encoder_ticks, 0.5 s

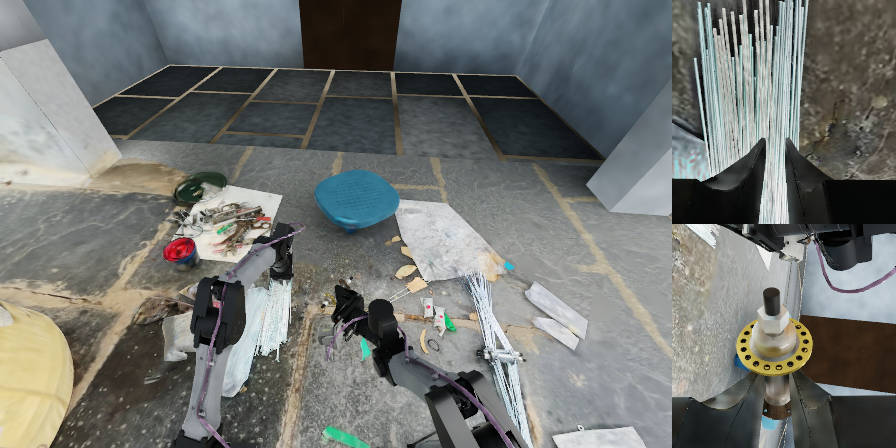R joints 23 84 29 44 -27 -94, 367 -42 181, 62 76 -18, 13 12 98, 17. L joints -12 136 114 -50 -6 -17, 491 151 37, 32 4 -95, 9 -100 -1, 14. Camera -44 -53 876, 70 2 -71, 3 -100 0
2313,3006,2377,2547,1738,978,17,1910,3591,3342,1477,1982,1858,14

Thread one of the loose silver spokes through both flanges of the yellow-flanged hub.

2321,2969,2362,2620,1755,1024,0,1910,3591,3341,1477,1982,1858,14
